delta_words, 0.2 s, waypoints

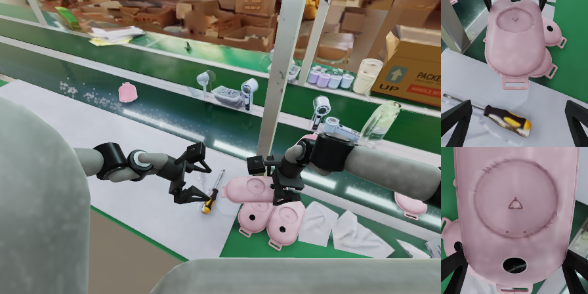R 148 525 348, -24 97 0, -2 0 100, 87. L -40 494 344, 80 60 0, 0 0 -100, 89. Base. Camera 630, 0 71 70, 100 0 0

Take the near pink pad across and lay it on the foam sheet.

R left 11 up 3 cw 1 close 22 L right 0 tipaway 0 open 1 B500500500
